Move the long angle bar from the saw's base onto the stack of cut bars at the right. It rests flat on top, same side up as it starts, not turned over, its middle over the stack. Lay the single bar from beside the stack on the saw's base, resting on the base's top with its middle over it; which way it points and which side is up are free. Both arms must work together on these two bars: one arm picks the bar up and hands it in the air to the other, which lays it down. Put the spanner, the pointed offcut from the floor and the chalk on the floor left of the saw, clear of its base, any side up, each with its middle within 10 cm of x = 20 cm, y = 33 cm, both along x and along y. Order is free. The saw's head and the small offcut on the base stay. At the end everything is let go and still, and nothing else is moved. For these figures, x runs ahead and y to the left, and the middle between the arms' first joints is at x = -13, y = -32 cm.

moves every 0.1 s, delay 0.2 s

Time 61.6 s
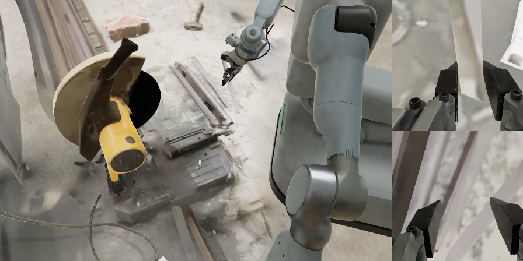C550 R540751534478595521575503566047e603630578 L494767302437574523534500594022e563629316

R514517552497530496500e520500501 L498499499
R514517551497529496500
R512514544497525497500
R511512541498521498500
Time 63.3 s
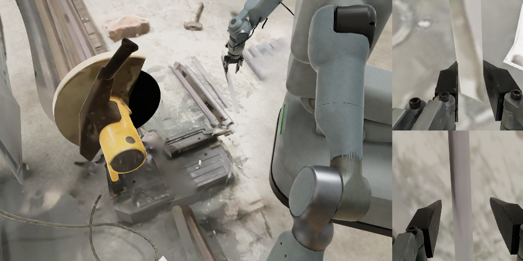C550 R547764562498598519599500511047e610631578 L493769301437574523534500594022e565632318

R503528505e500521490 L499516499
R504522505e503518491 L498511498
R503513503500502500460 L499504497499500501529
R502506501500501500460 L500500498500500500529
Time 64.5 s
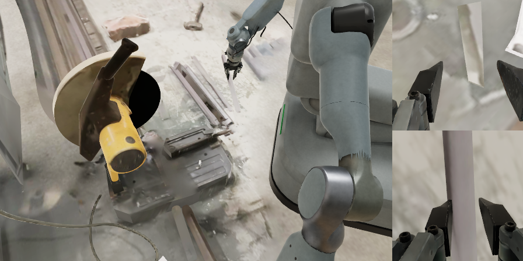C550 R549771564499598519600499510026e611636575 L498762298436574522533501594050e568627315

R495483498 L501501503
R498494499
hold
R499498500
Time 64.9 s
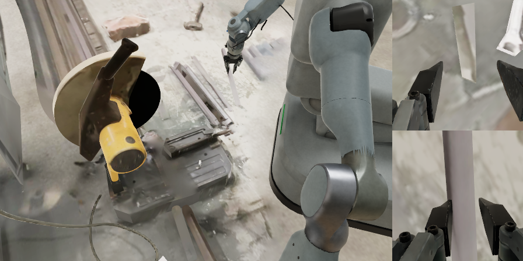C550 R547764564498598519600500510026e614633577 L500762299437574523534500594050e568623313

R498498500
R498498500
R498498501
R498498501
R498498501
R498498501
R498498501
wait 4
R492498491500496500490 L501492516500503499500
R484496481499492500490 L502484533501505498500
R474494466497488500490 L504476552503508497500
R471493460496486500490 L507475562504509496500
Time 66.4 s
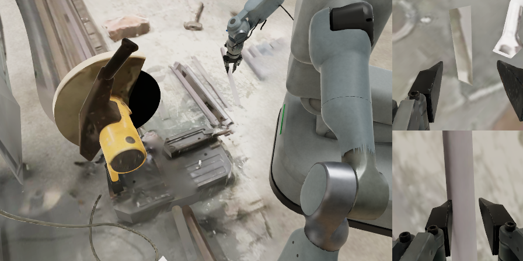C550 R544762562497598519599500515026e612634576 L499758303438574524536501593050e565618313

R469491458496485500490 L508473568504510495500
R469490457497486500490 L508473570504510495500
R470489456497487500490e482519489 L508474570504509497500
R470489454497488501490e482520487 L508475570504509497500
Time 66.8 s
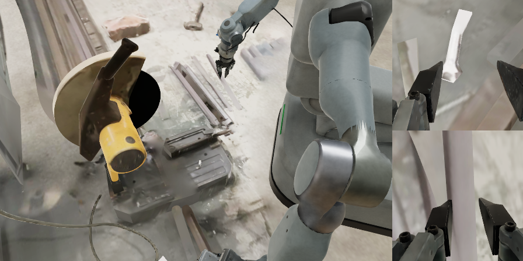C550 R533759547495599514594500534026e605638574 L500747327445577534548496588050e558602311

R472488453497490501490 L509476570504510497500
R474488453498491500490 L505474570503510499500
R474486452498492501490 L504476571503509500500
R476486452498493501490 L505477572504509500500
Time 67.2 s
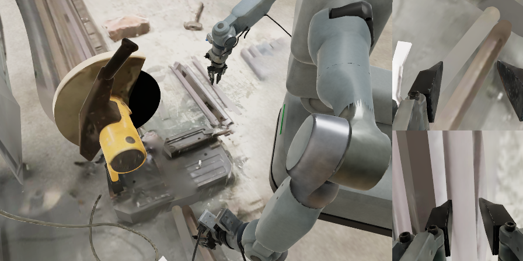C550 R522754530493599511588501547026e597645569 L503738353452577543559492581050e554592312

R478486452499494501490 L505479572504509501500
R478485451500495501490 L504480571503509502500e497501501
R480485450500496501490 L504481572503509502500e501509499
R481484450500497502490 L507484572502510502500
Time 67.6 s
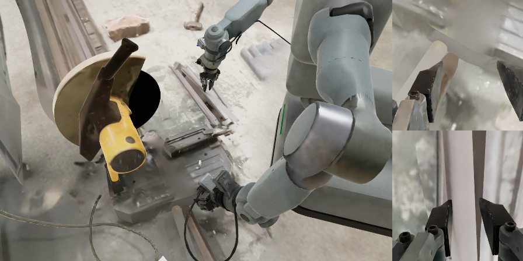C550 R513749512491599510585502553026e586650562 L504730380457575551568490573050e554591313

R483484450 L506485572502509504500
R484484450500499501490 L503485573502509505500
R484484450501501501490 L504488573502508505500
R485483451501502501490e459497471 L502489572502508506500
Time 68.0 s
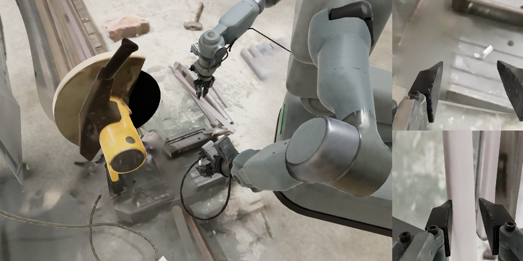C550 R506742493489599510584504555026e573654553 L508726407462573557578493563050e558602312

R487483451501502501490e458492471 L504492571502508507500
R487483455503502502490 L502493569501508508500e525572518
R490486462502502502490 L504496559500506506500e520563521
R492488467502502501490e462477478 L502496550501505505500
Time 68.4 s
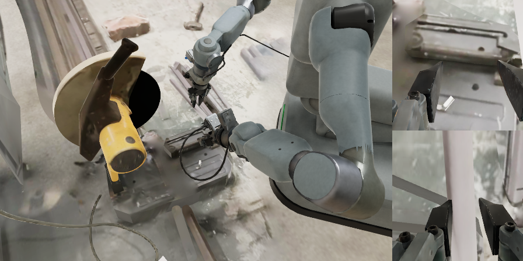C550 R502737477489599512586504551026e561653543 L509724431462570561584499554050e565622314

R495494484e476483488 L501497527500503503500
R494497494 L502500509
R499501501
hold
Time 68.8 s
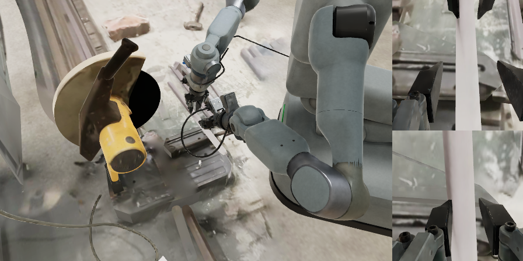C550 R499733467488598515587504549026e549648535 L510723447461567563587504549050e570640321

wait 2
L497506506
L494512513
L490519518500499499500
L488522519
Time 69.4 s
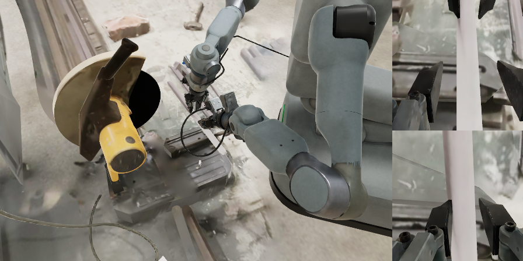C550 R499733467488598515587503549026e549647535 L509725450461567563587504549050e569643323

L490519516
L492516511
L495510505500499500460
L498505501500499500460
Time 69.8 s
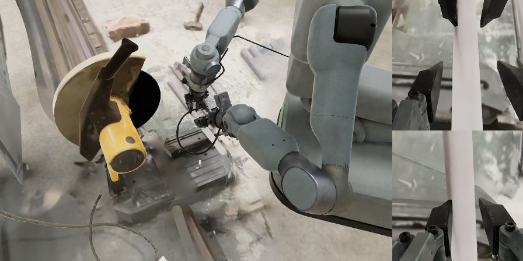C550 R499733467488598515587504549026e549647535 L505732456461567563587504550050e569652329

L500502500500500500460
L500502499499500500475
L500502499499500500475
L500501499500500500475
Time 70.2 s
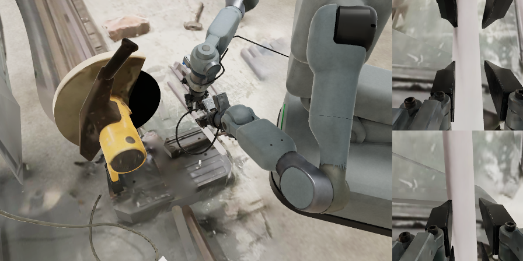C550 R499733467488598515587504549026e549647535 L505733457460567563586504550026e569654331

hold
hold
hold
hold
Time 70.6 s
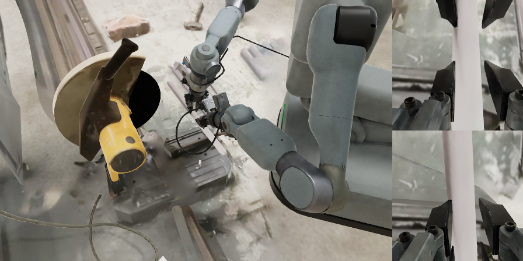C550 R499733467488598515587504549026e548647535 L505733457460567563586504550026e569654331

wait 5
R500499500500500500526
R500498500500500500526
R500494500500500500523
R502493500500500500508e489483504 L499493506
R504481500e484473507 L499493506
R504470503 L499494505
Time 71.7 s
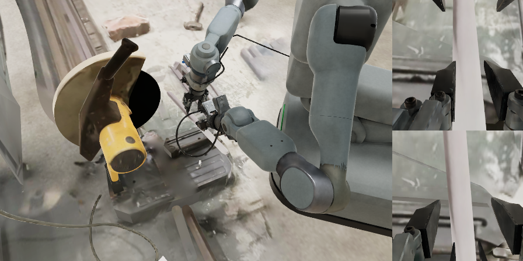C550 R499731466488598514587504549049e547645536 L505735455461569561586504551026e569653330

R508467515 L495498488501499500490
R513471528e499465530 L491500472501498500490
R517477544 L485504453499496500490
R518480550 L484507445499496500490
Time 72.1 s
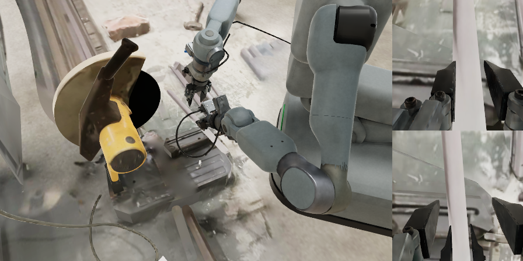C550 R503718470488598514587504549050e545633544 L504734452460567562586503551026e569649327

R521483553 L484510440500495500490
R521482551 L483512438500495500490
R517484544 L484515436499495499490
R514488537e528479529 L483516436499495499490
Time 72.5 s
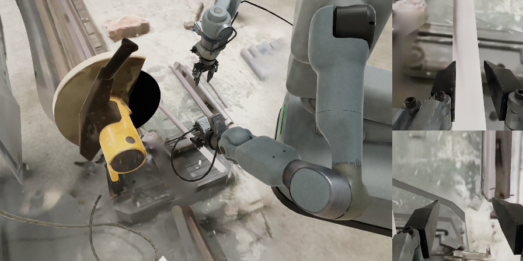C550 R510710490487598515587504549050e554624559 L498737430457567561582502557026e569637319

R508494520e514484515 L483517439500495500490
R503499509 L483519441500494500490
R502502502 L486522450499495499490
R502503502 L488524458499496499490
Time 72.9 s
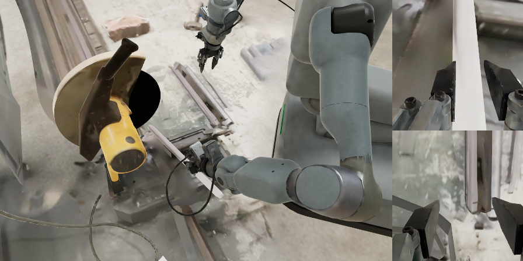C550 R513706499487598514587505549050e562618568 L492743407453566559578500562026e569630315

R502503502 L492521477e509515505
R502503502e497494500 L495519490e510519507
R502503502e497493500 L497516495
R500501503 L498514494
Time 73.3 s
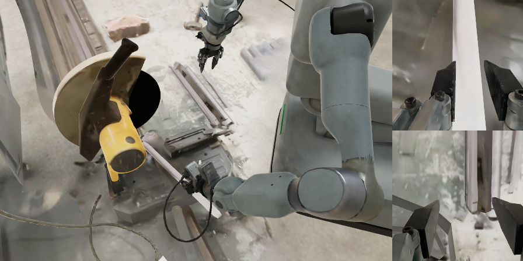C550 R514707499487598514587504549050e562617568 L490751399452567557577500564026e571632316

L498508494499500500519
L499503494499500500519
L502497492499499500517
L507495489499499499506
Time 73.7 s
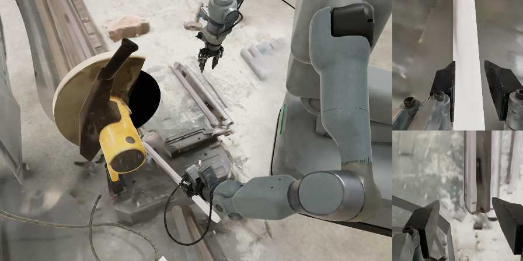C550 R514706499487598514587504549050e561616568 L489753398452566557577500564033e572635317

L512483487498501499500
L515473485498502499500
L517476495497509498487
L520486506495516497486
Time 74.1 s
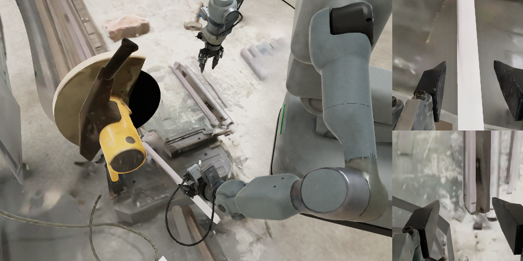C550 R514707499487598515587504549050e561616568 L491745394452566557577501564044e570627314

L518496515494522498490
L517502521493525497500
L516508523492525497500
L513508524493525498500
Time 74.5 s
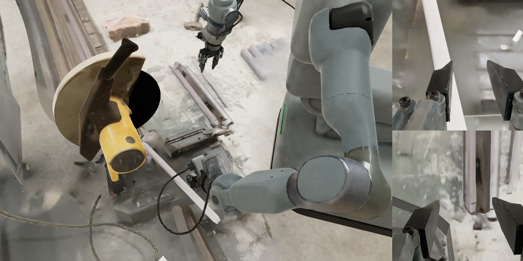C550 R514707499487598515587504549050e561616568 L500742401473572564593501537031e566621313

L513509522494521497500
L509509517494517498500
L504507508496509499500
L500504500
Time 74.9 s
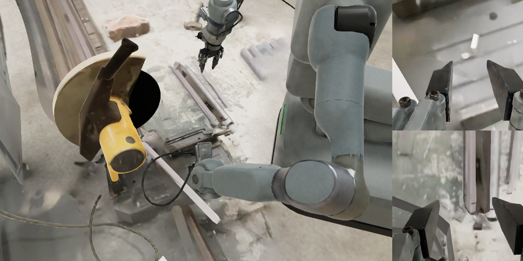C550 R514707499487598515587504549050e561616568 L506744411496578562600501505031e563628316

L501505494
L502505494
L502505494
L502505494
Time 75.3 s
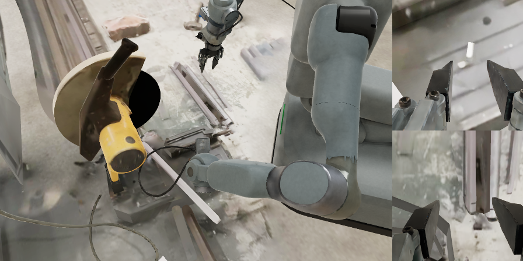C550 R514707499487598515587504549050e561616568 L506744413497578562600502503031e562630317

L501504495
L501503497
L501501498
hold
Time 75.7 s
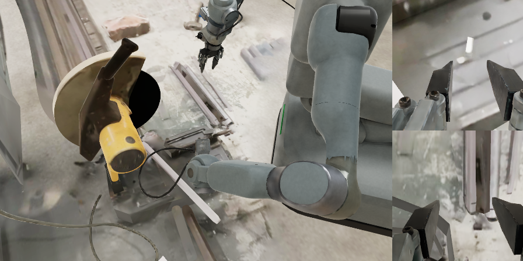C550 R514707499487598515587504549050e561616568 L506745411497579562600501504031e561631317

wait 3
L500507505500504500500
L500514510500508499500
L498521516500508499500
L496524517500507500500
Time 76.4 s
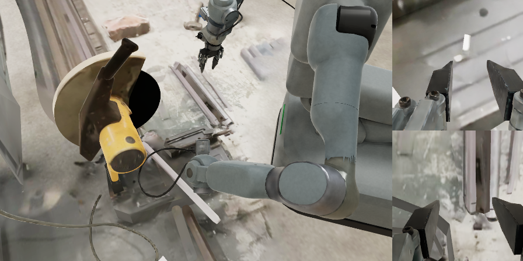C550 R514707499487598515587504549050e561616568 L507748413502579561600500497031e561634319

L498520515500504500500
L499515510
L499509505500500500485
L499506504500500500485
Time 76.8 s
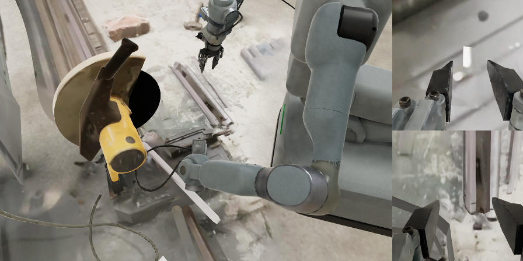C550 R514707499487598515587504549050e561616568 L507755418506579561600500491031e559643325

L498504502500500500480
L498505502500500500488
L499504500500499501486
L498503499499499501493
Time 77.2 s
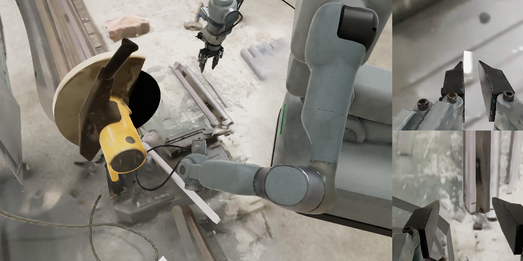C550 R514707499487598515587504549050e561616568 L507756420507579561600499490008e558645326

L499501499499499500494
L499500498499500500494
L498487497499500500494
L498474496
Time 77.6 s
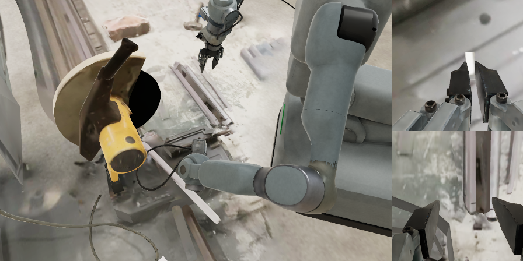C550 R514707499487598515587504549050e561616568 L507756420506579561600500491007e558644326

L497469498
L499472499
L500484500
L499494501
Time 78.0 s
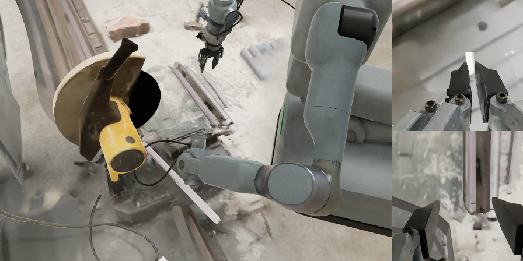C550 R514707499487598515587504549050e561616568 L506747418506580560600499491007e558639322

hold
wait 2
L495495486501493500494
L490491471501485500494
L486489451499479499494
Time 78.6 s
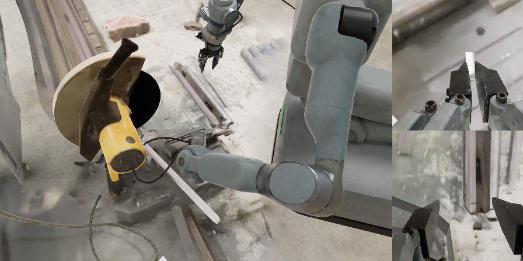C550 R514707499487598515587504549050e561616568 L505744418504578562600499495007e559633320

L486485446499476499494
L484486440498474499494
L486488440499474498494
L486492439499474498494
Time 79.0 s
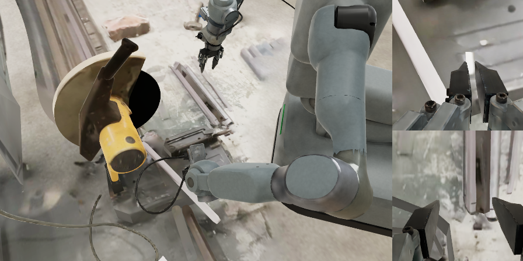C550 R514707499487598515587504549050e561616568 L497738397483579559595498530007e561616313

L485495437498474499494
L485499437498474499494
L486503435497474498494
L485507435497474498494
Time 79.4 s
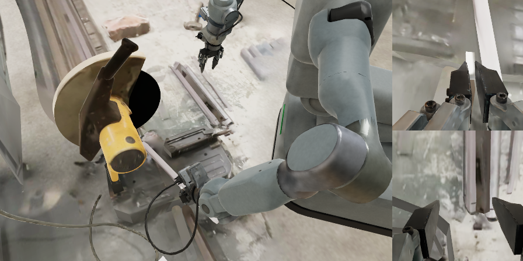C550 R514707499487598515587504549050e561616568 L489734373463579549577497564007e557598312

L484508436498474499494
L483512437498474500494
L482515437497475500494
L482519439498476501494
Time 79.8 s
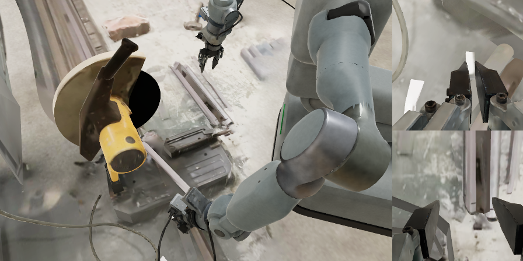C550 R514707499487598515587504549050e561616568 L482737347449581530546497588007e555595312

L480521440498476501494
L479525441498476501494
L477527443499477502494
L478531445499478503494e531562506
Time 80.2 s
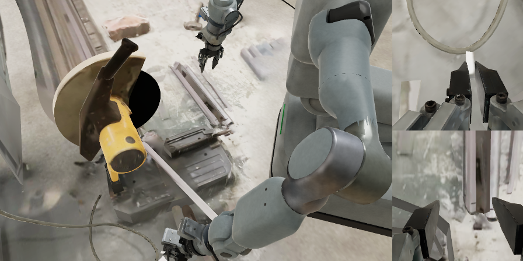C550 R514707499487598515587504549050e561616568 L475747324443581509514499599007e561607312

L478533444498479503494e526566513
L481533449499481503494
L481533454499483503494
L487533469499488502494
